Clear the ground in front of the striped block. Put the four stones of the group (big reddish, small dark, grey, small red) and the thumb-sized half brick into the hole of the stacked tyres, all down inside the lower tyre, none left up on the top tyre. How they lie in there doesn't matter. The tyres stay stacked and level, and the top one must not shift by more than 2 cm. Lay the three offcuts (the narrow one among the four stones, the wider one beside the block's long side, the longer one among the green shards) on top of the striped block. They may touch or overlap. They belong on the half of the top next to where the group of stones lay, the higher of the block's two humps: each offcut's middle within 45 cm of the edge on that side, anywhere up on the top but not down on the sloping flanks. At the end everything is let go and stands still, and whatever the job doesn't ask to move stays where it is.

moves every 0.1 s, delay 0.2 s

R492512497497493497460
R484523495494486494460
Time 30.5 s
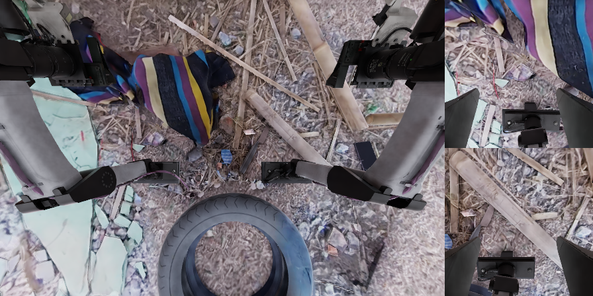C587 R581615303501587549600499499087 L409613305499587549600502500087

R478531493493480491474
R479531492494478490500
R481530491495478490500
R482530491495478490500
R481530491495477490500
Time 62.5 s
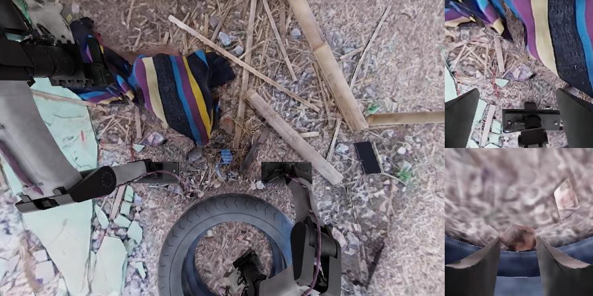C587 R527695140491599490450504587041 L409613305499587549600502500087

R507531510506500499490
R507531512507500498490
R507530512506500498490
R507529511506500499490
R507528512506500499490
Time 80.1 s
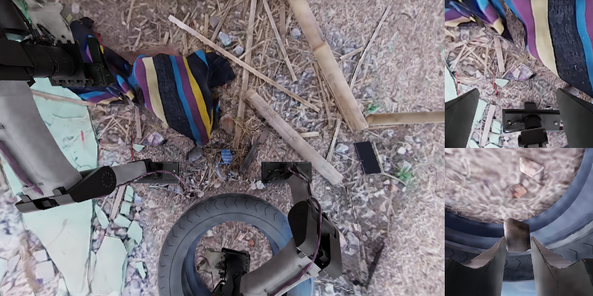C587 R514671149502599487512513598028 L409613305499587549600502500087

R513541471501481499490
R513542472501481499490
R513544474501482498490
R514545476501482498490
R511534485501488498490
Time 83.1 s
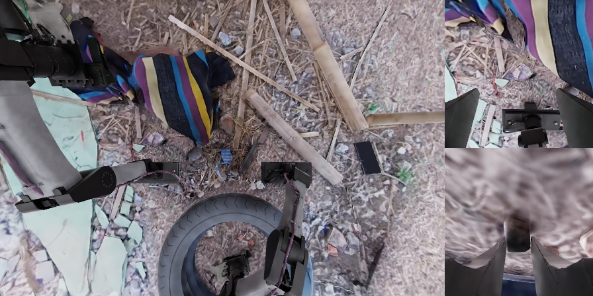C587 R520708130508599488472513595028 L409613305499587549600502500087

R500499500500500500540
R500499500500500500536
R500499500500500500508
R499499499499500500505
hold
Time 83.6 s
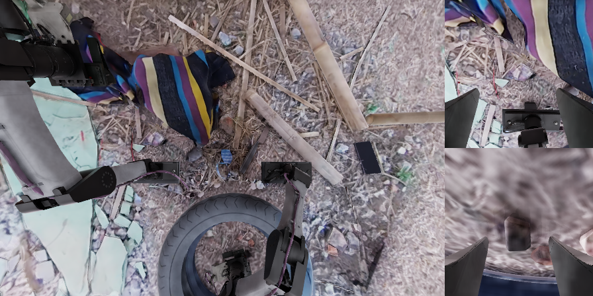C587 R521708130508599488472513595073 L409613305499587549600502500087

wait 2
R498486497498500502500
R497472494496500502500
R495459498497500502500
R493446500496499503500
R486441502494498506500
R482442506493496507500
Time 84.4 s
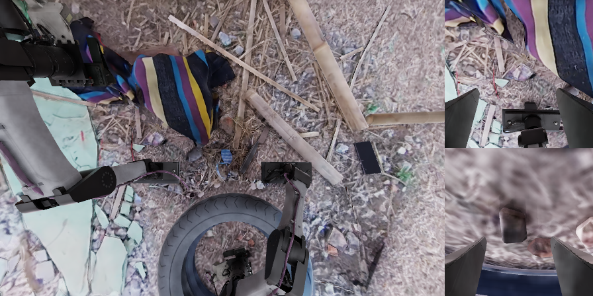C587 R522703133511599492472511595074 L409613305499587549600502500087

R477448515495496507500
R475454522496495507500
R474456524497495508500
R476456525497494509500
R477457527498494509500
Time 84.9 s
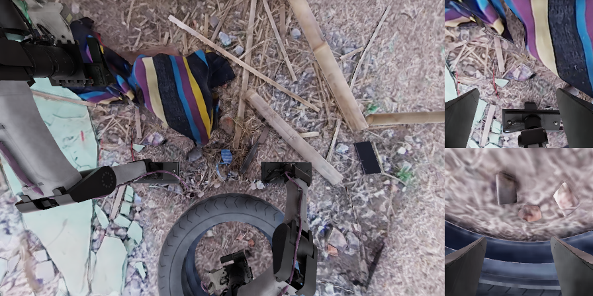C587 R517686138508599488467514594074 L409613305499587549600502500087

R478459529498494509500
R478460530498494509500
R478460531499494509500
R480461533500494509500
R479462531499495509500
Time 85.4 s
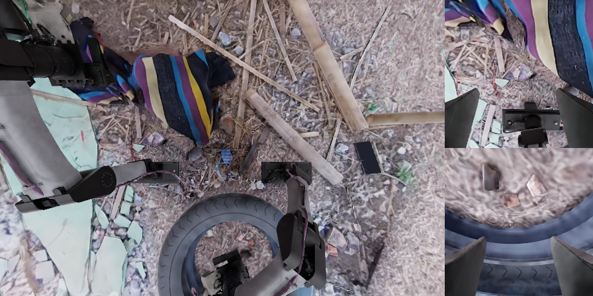C587 R511672148503599486461514591074 L409613305499587549600502500087

R477461531498495510500
R476460532498495510500
R476460533497495511500
R475461533497494511500
R476464536497494510500
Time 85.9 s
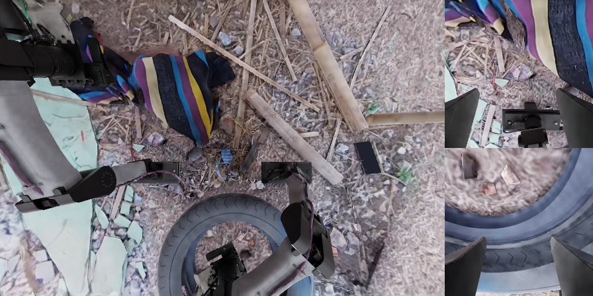C587 R505662160498599486456512589074 L409613305499587549600502500087

R476468537498495510500
R476472539498495510500
R478474540498495509500
R480479542498495508500
R482484543499495507500
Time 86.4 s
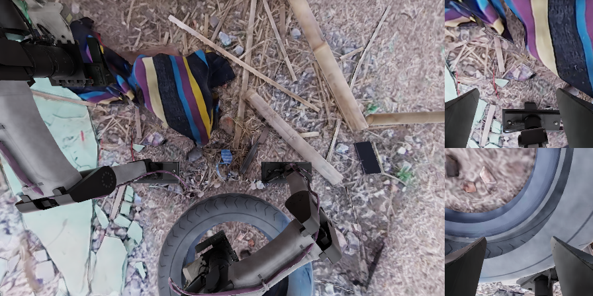C587 R497654172492598483451511587074 L409613305499587549600502500087

R483489543499494506500
R484492542499494505500
R484495541498494505500
R484496540498494505500
R485498539497494506500
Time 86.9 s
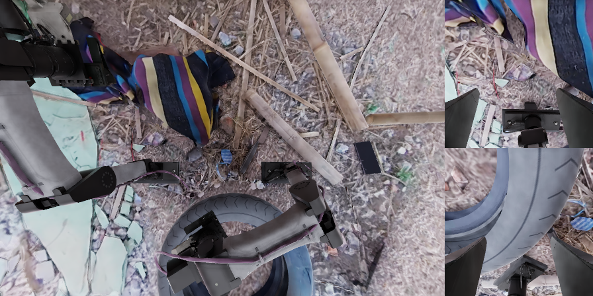C587 R488651191486597482448508585074 L409613305499587549600502500087

R485500538497494506500
R486502538498494506500
R486504537498493506500
R487507536499493506500
R487509536499493506500
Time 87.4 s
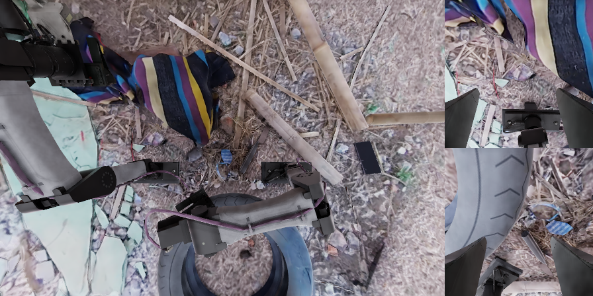C587 R480654207482596479445508583074 L409613305499587549600502500087

R488511535499494506500
R488514534499494506500
R488517532499494505500
R488520531500494505500
R487524530500494504500
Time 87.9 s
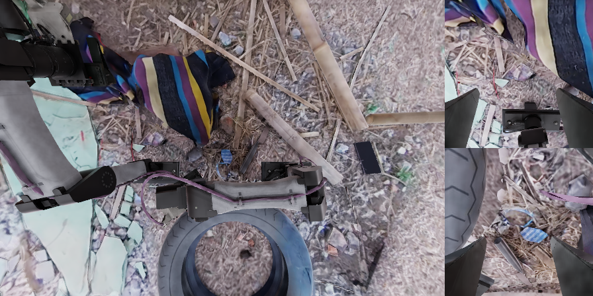C587 R473660222476594478441503580074 L409613305499587549600502500087

R489528530500494503500
R489531529500494502500
R488531528500494502500
R487531527500494503500
R488532527500495502500
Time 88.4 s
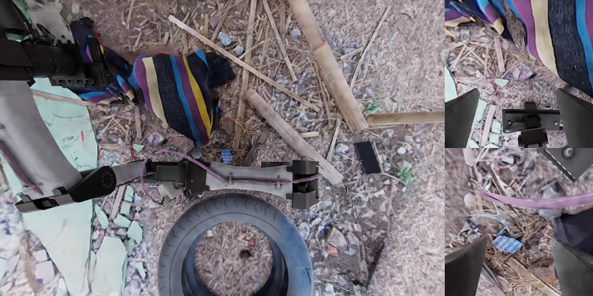C587 R466670235469593478437498578074 L409613305499587549600502500087

R489533526500495502500
R489534524500495502500
R495525515500496501500
R497524512499497500500
R496523511499497501500
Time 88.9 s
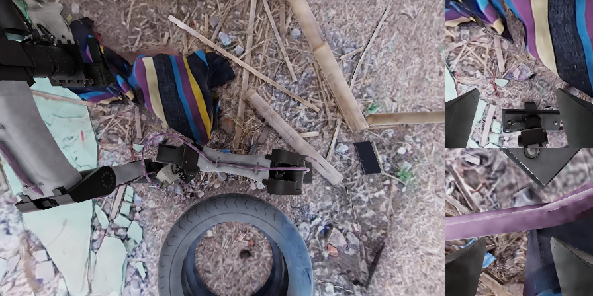C587 R460681245466591478434493575074 L409613305499587549600502500087

R496525512
R501521509
R503519505
R502517503
R503517503
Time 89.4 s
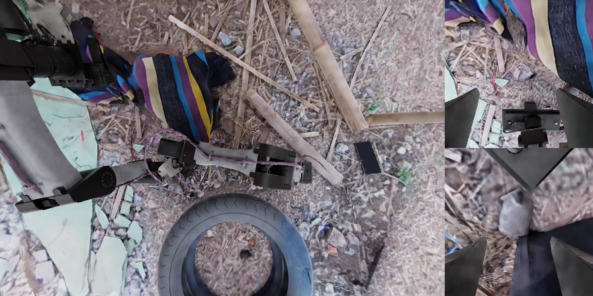C587 R457688249465591477432492573074 L409613305499587549600502500087

R505518503499500499500
R505516503
R505515503
R504515503
R505515503
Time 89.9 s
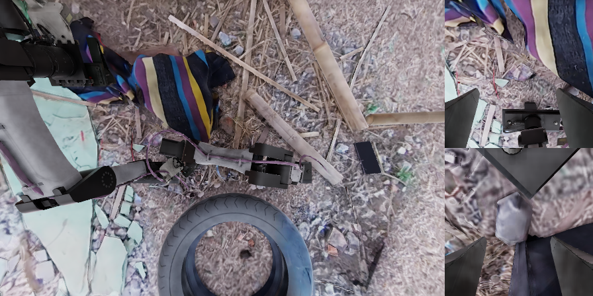C587 R456692249464590477432491572074 L409613305499587549600502500087

R505512503
R506509503
R505507502
R505507502
R504507502
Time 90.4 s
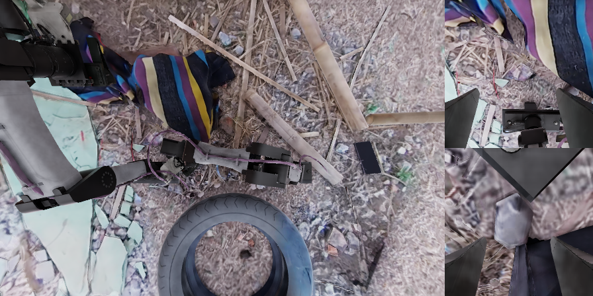C587 R456694249464591477432491572074 L409613305499587549600502500087

R504506502
R504505502
R503503501
hold
hold
hold
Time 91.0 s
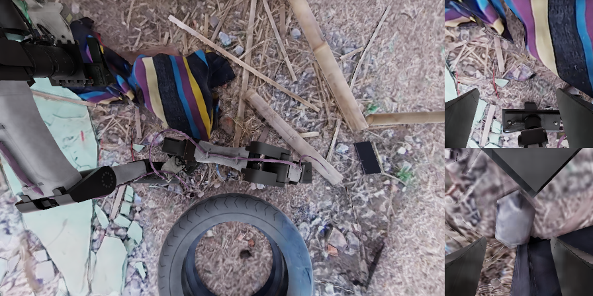C587 R458696250465591477432492573074 L409613305499587549600502500087

R499512499499499501500
R498522499
R501522499498499500500
R503520499
R500515500
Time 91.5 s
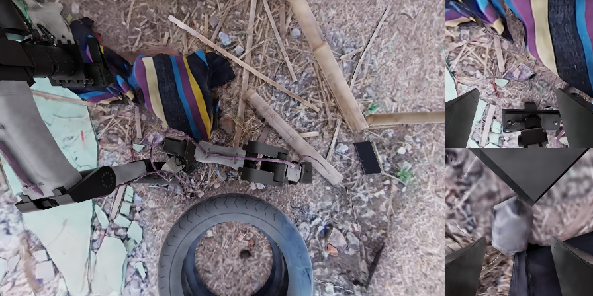C587 R457701250464590476431492572074 L409613305499587549600502500087

R499513499
R501513499
R502511499
R501509500
R501508500
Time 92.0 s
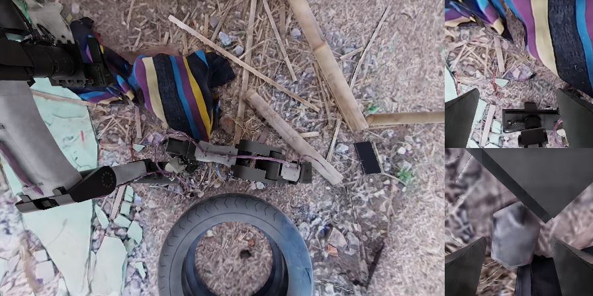C587 R457707250464590475431492572074 L409613305499587549600502500087

R500508500
R501509500
R501506500
R501503500
hold
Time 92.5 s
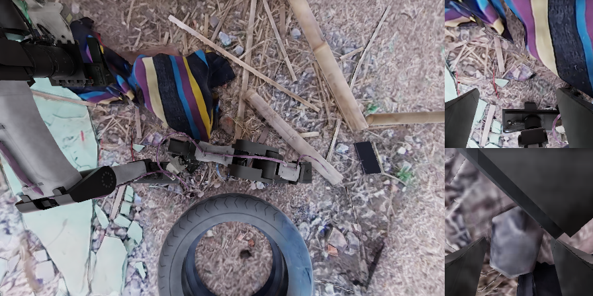C587 R457711250464590475431493572074 L409613305499587549600502500087

hold
hold
R499499500500500500471
R499499500500500500471
R499499500500500500482
R499499500500500500485
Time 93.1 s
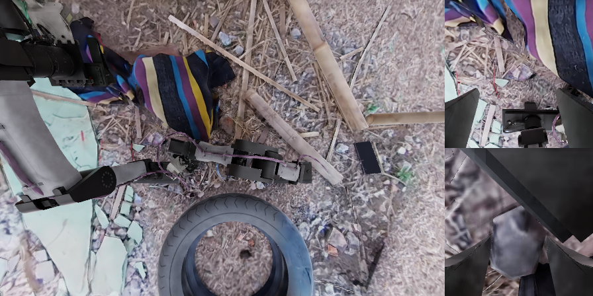C587 R457711250464590475431493572060 L409613305499587549600502500087

R499499500500500500485
R499499500500500500485
R496490499501501502490
R493480499501501504490
R499474491501501504490
R504469484501501503490
R507459483501501502490
R502451483501500503490
R495456490502501505490
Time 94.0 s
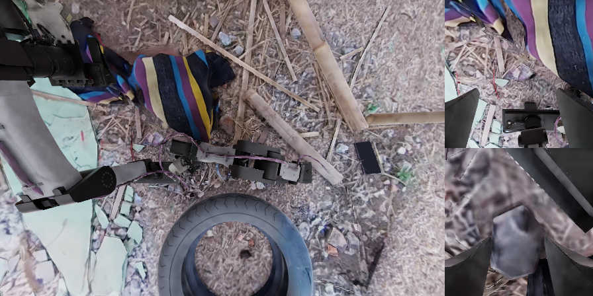C587 R461709246467591474431496572060 L409613305499587549600502500087

R492467496502502506490
R493476499502502505490
R494479499502501505490
R493479500502501505490
R493479499502501505490
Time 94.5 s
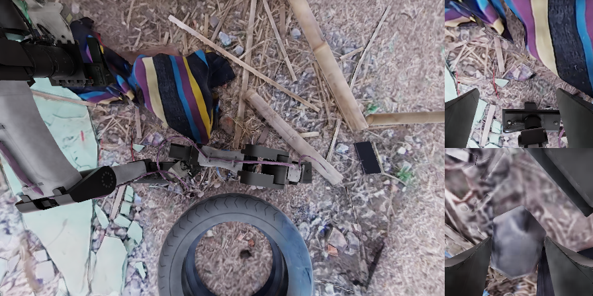C587 R462703244467590473431496572060 L409613305499587549600502500087

R494482499502501504490
R496487499501500503490
R499495500
hold
hold
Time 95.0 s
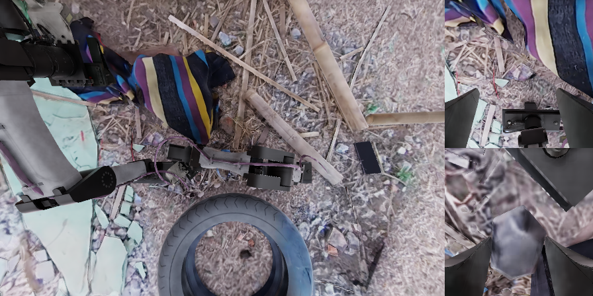C587 R460698244463589475432492573060 L409613305499587549600502500087

hold
R504489493500502499490
R508477486499503499490
R508466480499504500490
R505461478498504501490
R506462478498505500490
R505465479498505500490
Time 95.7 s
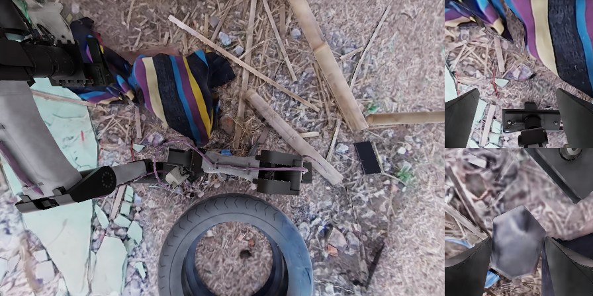C587 R463689238464590475433494574060 L409613305499587549600502500087

R502462480498505501490
R498458480499505502490
R496456479499506504490
R494455477499506505490
R497457476498506503490
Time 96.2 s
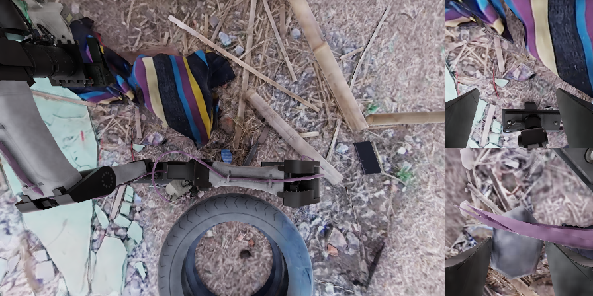C587 R469676229467591475436498577060 L409613305499587549600502500087

R498459476498506503490
R499461474498506503490
R500462473498506503490
R500464470499506504490
R501466469499506504490
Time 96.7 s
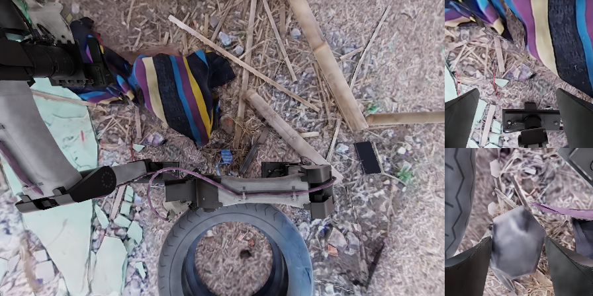C587 R473662218467591475440500580060 L409613305499587549600502500087

R503470467499506503490
R504472466499506503490
R504476465499507503490
R505478464499507503490
R506481463499507503490
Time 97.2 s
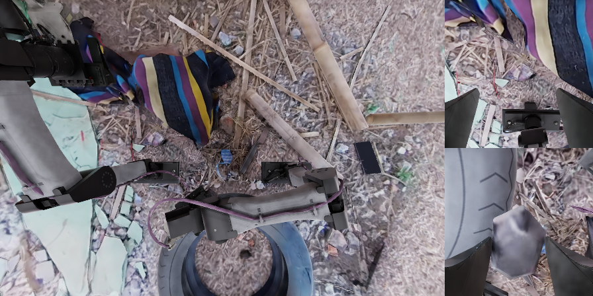C587 R477653204467591476442500582060 L409613305499587549600502500087

R506483463499507503490
R507486463499507503490
R506488462499507503490
R506492462499508503490
R506496462499508503490
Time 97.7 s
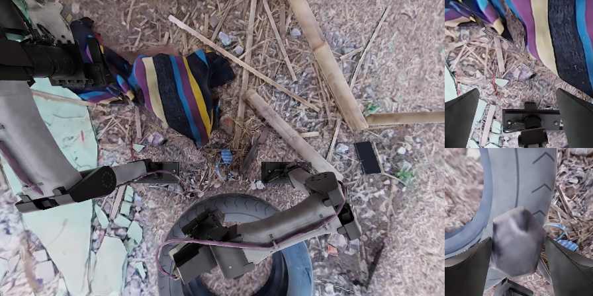C587 R484650187466591477445501583060 L409613305499587549600502500087

R505502462500508502490
R504506461500508502490
R502512460500508502490
R502517461500508502490
R502520462501508502490
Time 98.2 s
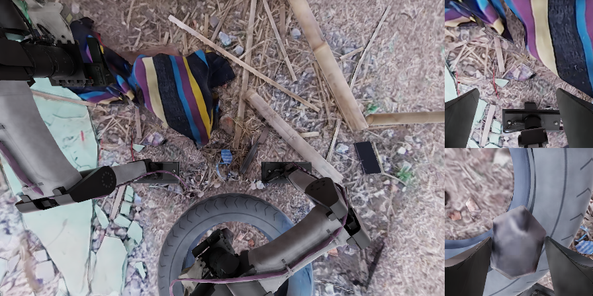C587 R491650171464591478448501586060 L409613305499587549600502500087

R502522463501508502490
R502526464501507501490
R502527464501507502490
R503528466501507502490
R504529466501507502490
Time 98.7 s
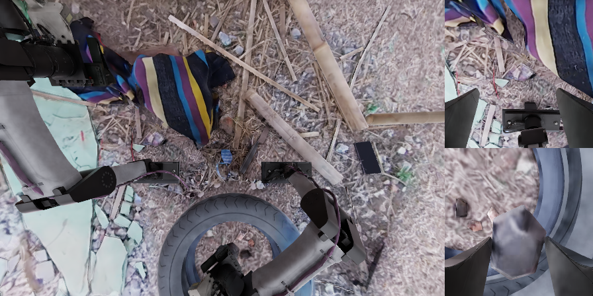C587 R495658156462590479452500588060 L409613305499587549600502500087

R504531467501508502490
R504533467501508502490
R504533467500508502490
R504531467500507503490
R504530466500507503490
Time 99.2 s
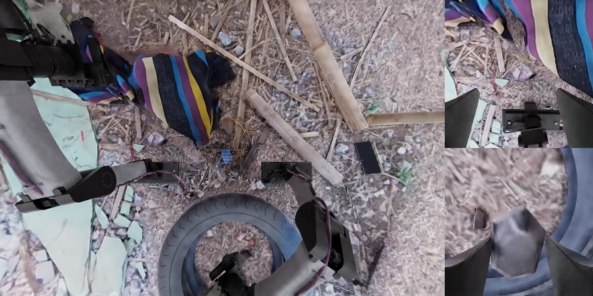C587 R501669143461590481457500590060 L409613305499587549600502500087

R504529465499507504490
R503529463498507505490
R504528464498508505490
R504529465498508505490
R504530465498508504490
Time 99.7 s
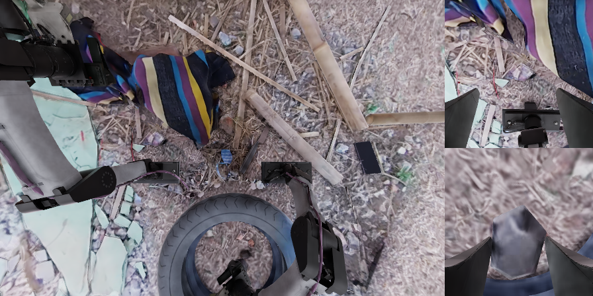C587 R506680131459589482461501592060 L409613305499587549600502500087

R503532466498507505490
R503533467498507505490
R499524478499506504490
R498525482499505504490
R496524482499505505490
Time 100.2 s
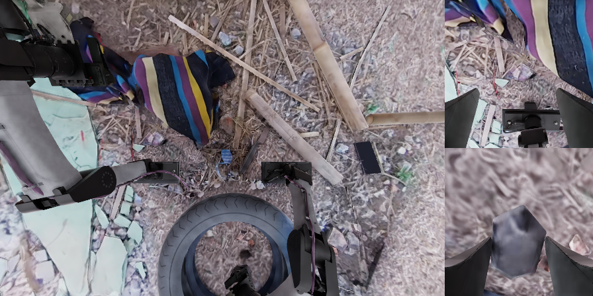C587 R512691119456588483466502594060 L409613305499587549600502500087

R495526482499505505490
R495522488500504504490
R495520491500503503490
R492518493500502504490
R492519494500502504490
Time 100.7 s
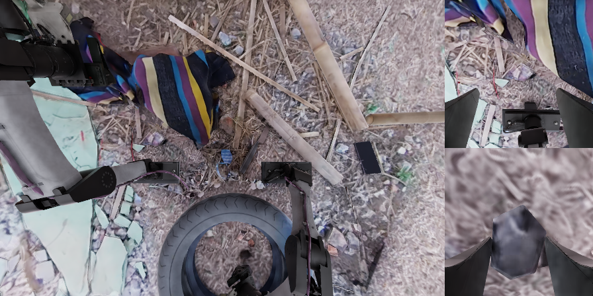C587 R513697115455588483469502595060 L409613305499587549600502500087

R493521496501502503490
R495522499503502503490
R495523500503501502490
R495523500502501503490
R495522499502501503490
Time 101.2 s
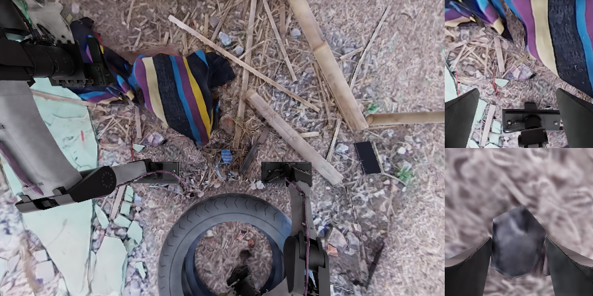C587 R512700114454587482469504595060 L409613305499587549600502500087

R496521502503501502490
R497521505504501502490
R497519504504501502490
R497517504504501502490
R497517504504501502490
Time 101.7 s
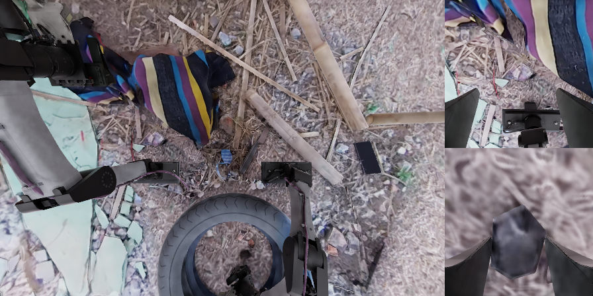C587 R511701112453586480469505595060 L409613305499587549600502500087

R497517504504501502490
R497514503503501502490
R497507500
R498499498
R498498498
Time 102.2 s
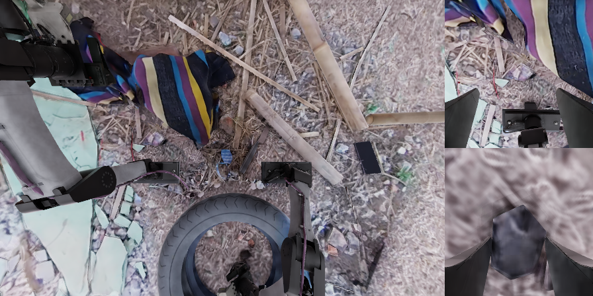C587 R511706114452586484470501595060 L409613305499587549600502500087

R499498498
R499498498
R500498499
R500498499
R500499499
R500498499
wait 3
R500499499500500499514 L495507492498493496460
R500499499500500500514 L490515484496486492460
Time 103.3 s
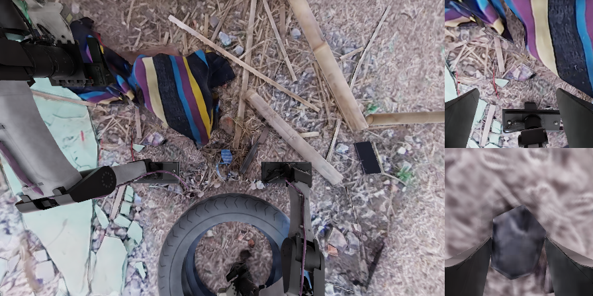C587 R511706114451586484470501595060 L409613305499587549600502500087

R500499499500500500511 L487522477494481489477
R501502503 L487521474495478487500
R501502503 L488520475496477487500
R501502502 L489520476497476487500
R500489500499499500500 L490520477497476488500
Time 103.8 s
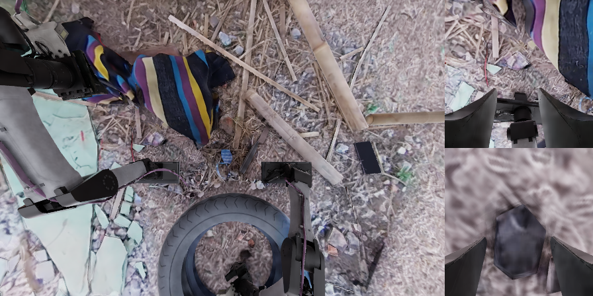C587 R510705113451585483470502595073 L402621297498592540597493522046

R499475497497499501500 L490521477497476488500
R500462499498498501500 L490521477497476488500
R502449500498497500500 L490521477497475489500
R507445503499493499500 L490521477497475489500
R512448507499489498500 L491520477497475490500
